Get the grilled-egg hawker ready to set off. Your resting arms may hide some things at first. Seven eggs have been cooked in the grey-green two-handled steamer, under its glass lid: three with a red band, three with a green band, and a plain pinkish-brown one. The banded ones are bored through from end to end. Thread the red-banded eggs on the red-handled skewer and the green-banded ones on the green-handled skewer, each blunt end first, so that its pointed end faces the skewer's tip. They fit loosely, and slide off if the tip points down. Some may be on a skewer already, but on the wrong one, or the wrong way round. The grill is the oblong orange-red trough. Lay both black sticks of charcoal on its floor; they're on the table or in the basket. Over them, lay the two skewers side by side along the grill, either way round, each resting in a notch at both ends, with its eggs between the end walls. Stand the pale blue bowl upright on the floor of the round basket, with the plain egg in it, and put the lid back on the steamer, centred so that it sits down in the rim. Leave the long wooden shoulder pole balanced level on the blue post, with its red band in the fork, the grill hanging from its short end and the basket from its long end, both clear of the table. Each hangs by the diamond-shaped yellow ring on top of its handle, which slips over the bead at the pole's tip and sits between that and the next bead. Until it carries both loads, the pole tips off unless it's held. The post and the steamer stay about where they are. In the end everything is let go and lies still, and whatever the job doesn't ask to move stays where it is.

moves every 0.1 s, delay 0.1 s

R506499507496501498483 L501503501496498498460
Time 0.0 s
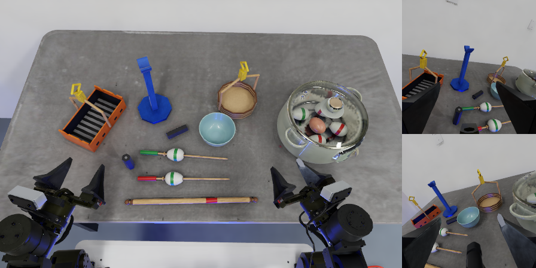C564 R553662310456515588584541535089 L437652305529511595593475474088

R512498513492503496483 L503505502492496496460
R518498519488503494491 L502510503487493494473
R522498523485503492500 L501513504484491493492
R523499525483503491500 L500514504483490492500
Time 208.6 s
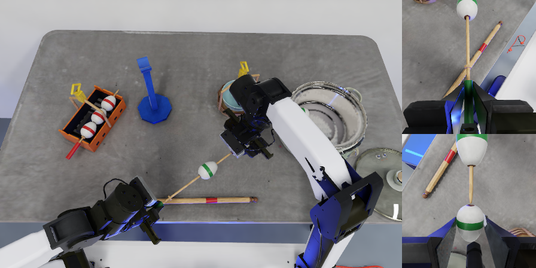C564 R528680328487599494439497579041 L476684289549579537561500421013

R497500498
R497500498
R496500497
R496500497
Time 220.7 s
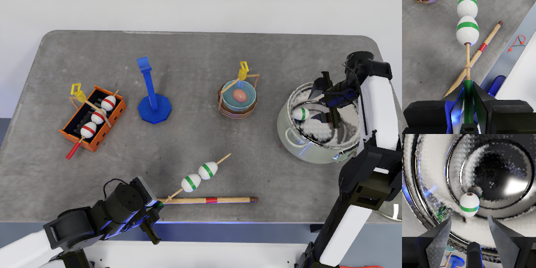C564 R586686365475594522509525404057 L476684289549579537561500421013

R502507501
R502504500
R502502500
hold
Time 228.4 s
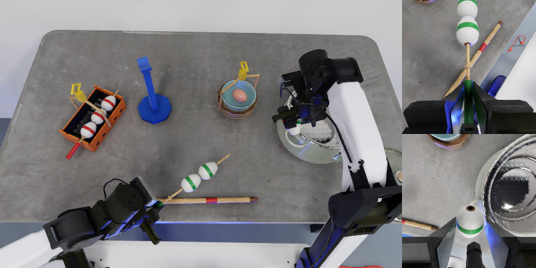C564 R564670341497600509595500530041 L476684289549579537561500421013

R500498499
R499498499
R499497500
R499497500
R499497500
R499498500
R499498500
R499498500
R496498497501492499490
R492499495501484497490
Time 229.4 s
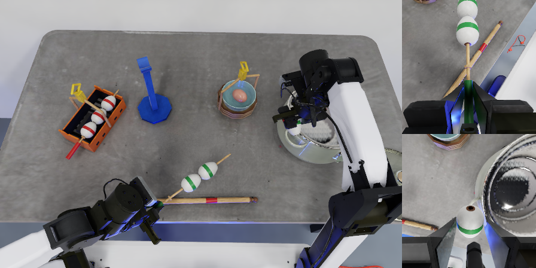C564 R564670341497600509595500531041 L476684289549579537561500421013

R489499494501479496490
R489500494501479496490
R490500494501479496490
R490500494501479496490
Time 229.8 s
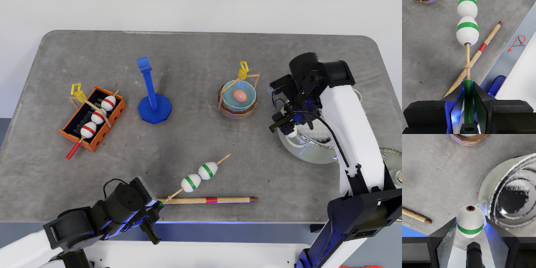C564 R561670339501600509585495553041 L476684289549579537561500421013

R490500495501478495490
R490501495501478495490
R490501496501478496490
R490501496500479496490
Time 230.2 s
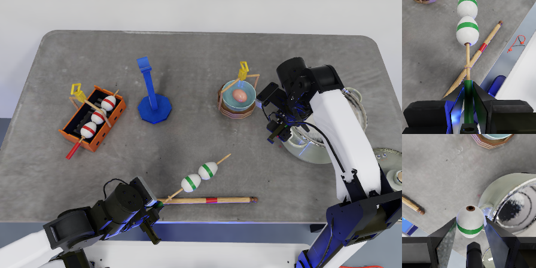C564 R557671337505599510566489574041 L476684289549579537561500421013

R490502496500479496490
R489502496500479496490
R489502497500479496490
R489502498500478496490
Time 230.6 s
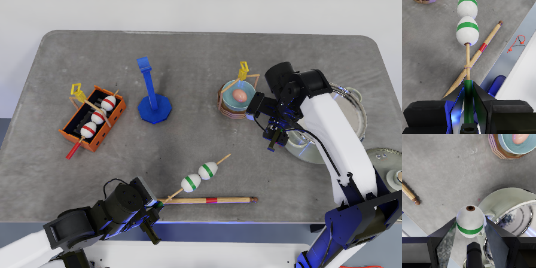C564 R553672336509599512541485590041 L476684289549579537561500421013

R490503498499478495490
R490504498499479495490
R489505498499479495490
R489506498498479495490
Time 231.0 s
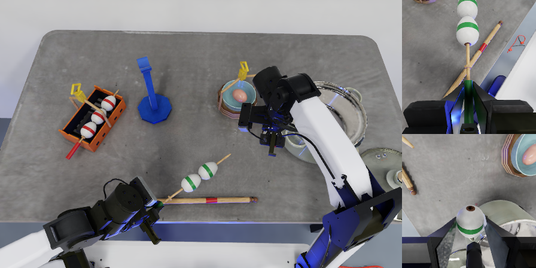C564 R550673335512598514517484597041 L476684289549579537561500421013

R489505499498479495490
R489506499498479495490
R489506499498478495490
R489506499498478495490
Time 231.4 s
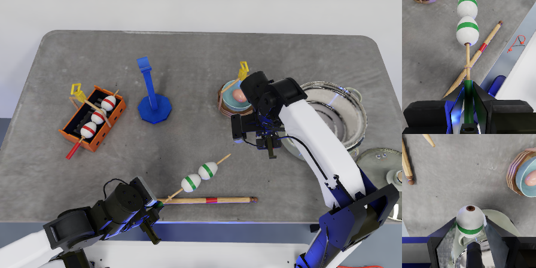C564 R545675335516597516486486598041 L476684289549579537561500421013

R489507500498479495490
R489507500498479495490
R489507499498479495490
R488506498498479495490
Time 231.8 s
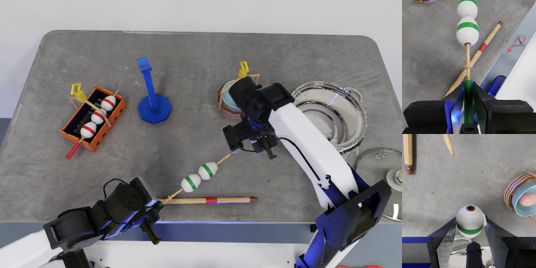C564 R542678336518597519463489592041 L476684289549579537561500421013

R484506494498482496490
R483505491498487497490
R484504490498490498490
R488503492498493498490
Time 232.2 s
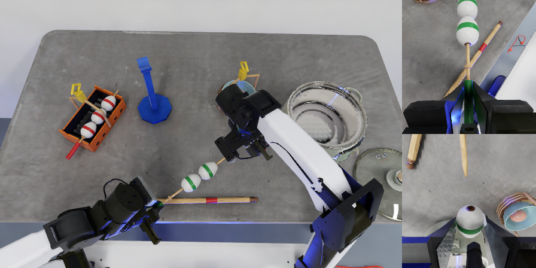C564 R536679334519596522444492583041 L476684289549579537561500421013

R494502495498496499490
R496501494
R495500493
R493500492
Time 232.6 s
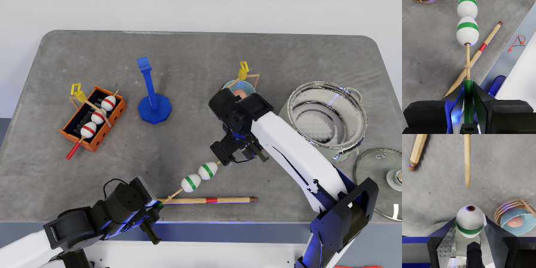C564 R533680332520596522440494580041 L476684289549579537561500421013

R494500492
R494501493
R495501493
R497500495
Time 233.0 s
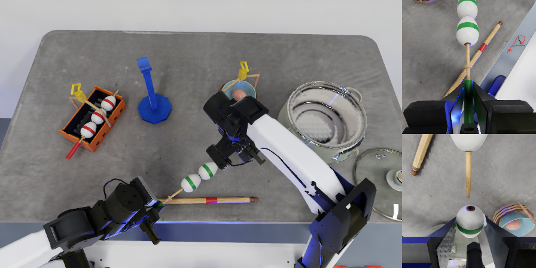C564 R530680330519596522439494579041 L476684289549579537561500421013

R500500496
R500500497
R500500497
R500500497
R500500497
R500500497
R500500498
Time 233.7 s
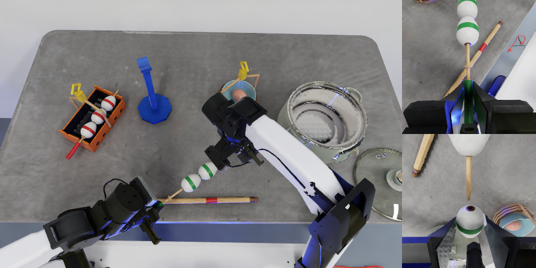C564 R530680330520596521440495580041 L476684289549579537561500421013

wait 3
R499501498
R499502498499499502490
R498502497498499503490
R497502498498499503490
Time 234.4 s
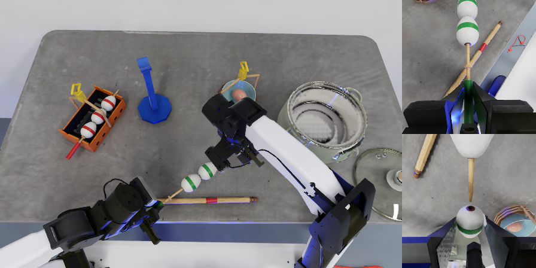C564 R530681329518596520440495580041 L476684289549579537561500421013

R498502499
hold
hold
hold
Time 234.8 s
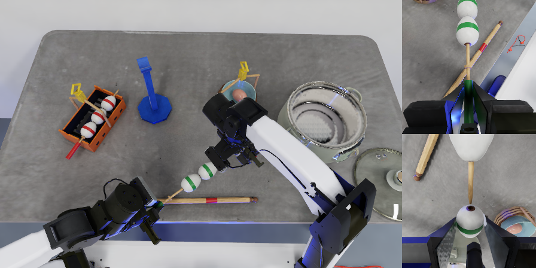C564 R529681329517597519440495580041 L476684289549579537561500421013

R499501499499500501505
R498501498
R498500497
R498500497
R497500497
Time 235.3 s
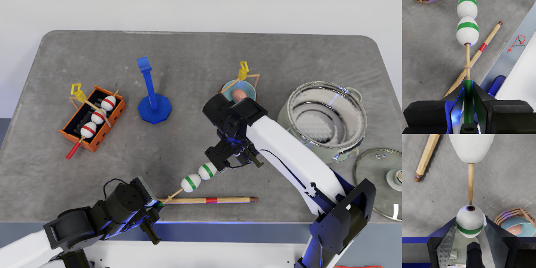C564 R529681329517597519440495580041 L476684289549579537561500421013

R497500497
R497500496
R497500496
R496501496
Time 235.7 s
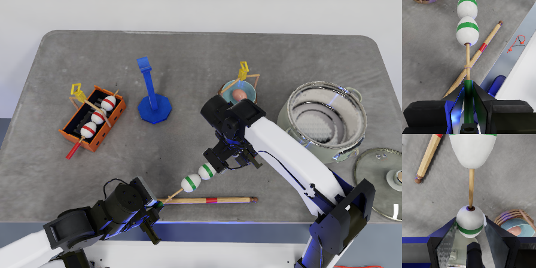C564 R528681328516597519439495579041 L476684289549579537561500421013

R496501496
R495501495
R494501494
R492501493
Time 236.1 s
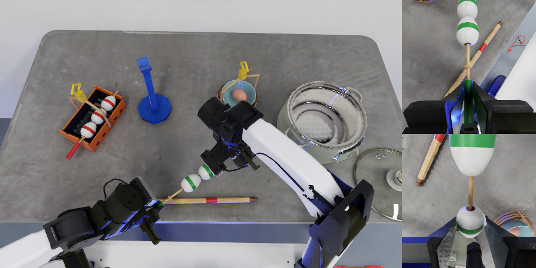C564 R526681326516597519439495579041 L476684289549579537561500421013

R492501493
R490500492
R488500491
R487501490
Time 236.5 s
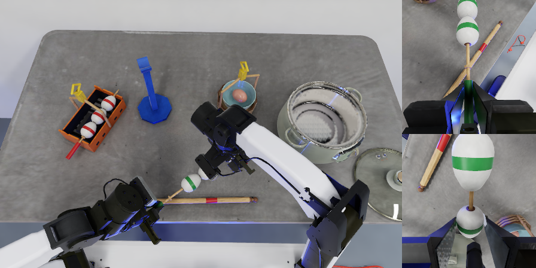C564 R522682323516597519439495579041 L476684289549579537561500421013

R486501489
R486501489
R486501489
R492500494
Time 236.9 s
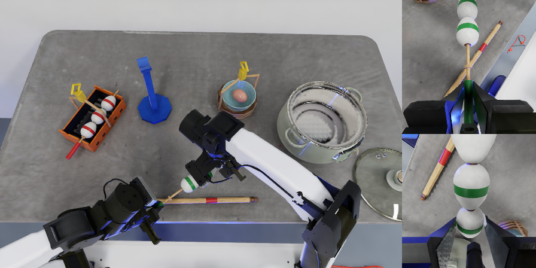C564 R517682320516597519439495579041 L476684289549579537561500421013

R492500494
R492500494
R490501492
R494501495
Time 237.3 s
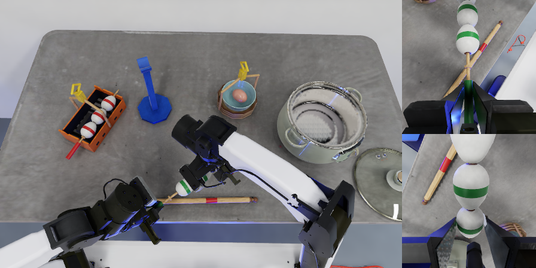C564 R514682317516597519439495579041 L476684289549579537561500421013

R495500495
R494500495
R492501494
R492501494
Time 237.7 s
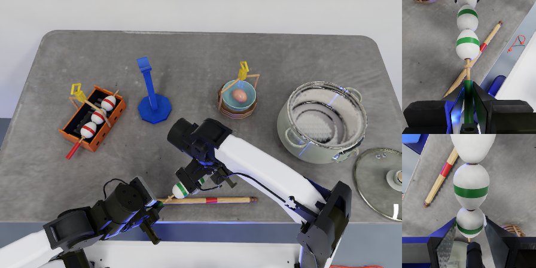C564 R512682315517597519439495579041 L476684289549579537561500421013

R494500495
R497500497
R498500499
hold
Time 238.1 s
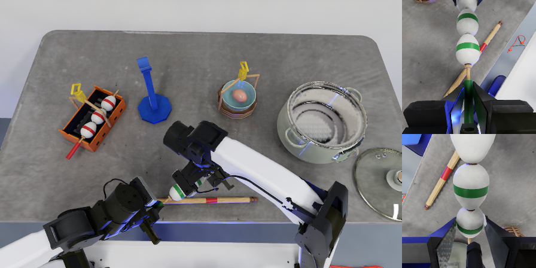C564 R511682315517597519439495579041 L476684289549579537561500421013

hold
hold
hold
hold
R499500499500500500517
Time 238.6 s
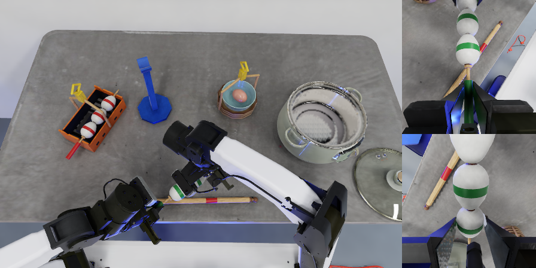C564 R510682314517597519439495579041 L476684289549579537561500421013

R499500499500500500517
R500501500500500500511
hold
hold
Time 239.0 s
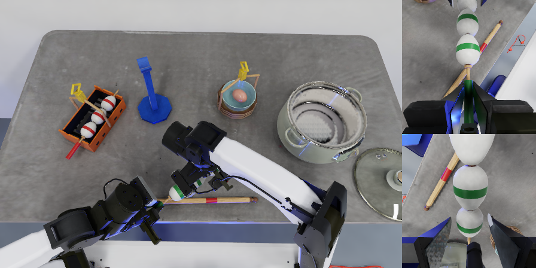C564 R510682314516597519439495579057 L476684289549579537561500421013

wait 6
R499487497
R497475495
R509472493501507501500
R522477493502515502500
R531485496504520503500
